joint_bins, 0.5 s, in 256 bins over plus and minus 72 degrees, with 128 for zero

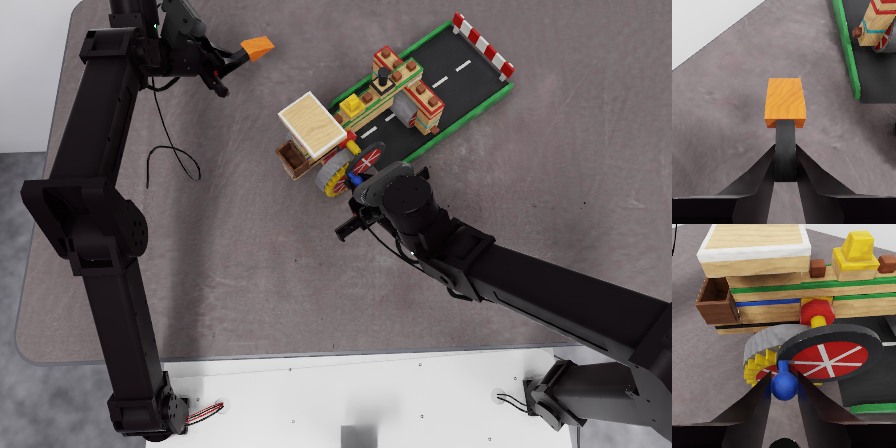R joints 43 94 47 16 9 4, 351 -17 105, 72 46 -53, 54 -84 1, 19. L joints -1 141 132 -45 39 44, 593 192 113, 43 -64 -63, -83 -56 0, 14. Camera 76 32 765, 30 -1 -95, -5 -100 0

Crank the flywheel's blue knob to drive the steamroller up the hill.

114 137 121 144 116 121 0 128 128 128 128 128 128 0
